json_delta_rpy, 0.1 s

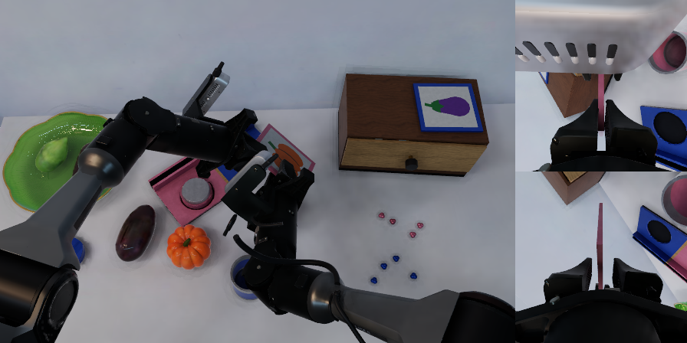R 380 -26 184, 93 -9 -36, -23 60 -76, 25. L 411 10 203, 19 -75 -64, -25 59 -77, 5. Camera 3 2 855, 49 1 -87, -1 -100 -2

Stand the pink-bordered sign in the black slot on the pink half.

{"right": {"rotation": {"roll": -0.1, "pitch": 0.0, "yaw": -0.1}, "grip": 0.27}, "left": {"position": {"x": -0.1, "y": -0.9, "z": -1.0}, "rotation": {"roll": -0.1, "pitch": 0.2, "yaw": 0.2}, "grip": 0.00}}
